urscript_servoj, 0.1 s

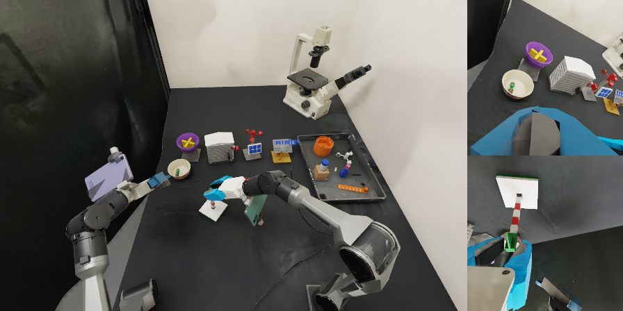R joints 40 89 -67 27 37 -82, 329 92 147, 35 62 -71, -86 51 2, 31. L joints 23 56 -61 -38 54 146, 331 259 268, 87 -16 -47, 9 -88 46, 40. Camera -112 -6 858, 66 1 -75, 1 -100 -1
servoj([0.6921, 1.5581, -1.1776, 0.4799, 0.6455, -1.4331]) # right
rq_move(203) # right
servoj([0.4033, 0.9730, -1.0593, -0.6604, 0.9400, 2.5400]) # left
rq_move(187) # left

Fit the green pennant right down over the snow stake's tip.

servoj([0.6802, 1.5258, -1.1715, 0.4671, 0.6774, -1.4135]) # right
rq_move(199) # right
rq_move(186) # left
